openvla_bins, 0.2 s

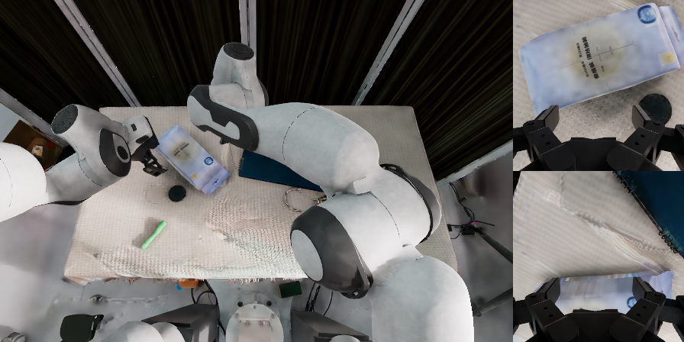R -134 -129 889, -29 42 86, 58 79 -19, 85. L -308 -41 871, 25 20 95, 48 83 -30, 85. Camera 879, 1 -38 -93

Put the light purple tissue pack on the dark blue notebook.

121 127 129 130 123 118 254 130 134 126 128 123 111 255
